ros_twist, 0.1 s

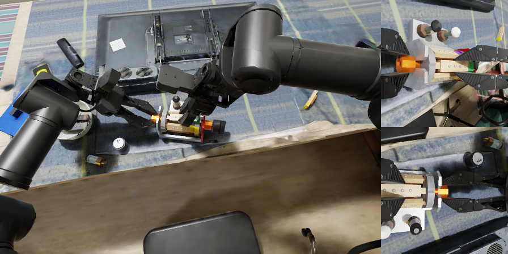R 463 2 110, 14 33 -93, 96 -29 4, 22. L 498 107 62, -21 -71 -67, -96 28 0, 29. Camera 184 30 691, 38 -7 -92, -17 -98 0

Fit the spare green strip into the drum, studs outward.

right_twist: {linear: {x: 0.007, y: 0.025, z: -0.003}, angular: {x: 0.00, y: 0.00, z: 0.00}}
right_gripper: {position: 0.000}
left_twist: {linear: {x: 0.000, y: 0.000, z: 0.000}, angular: {x: 0.00, y: 0.00, z: 0.00}}
left_gripper: {position: 0.000}
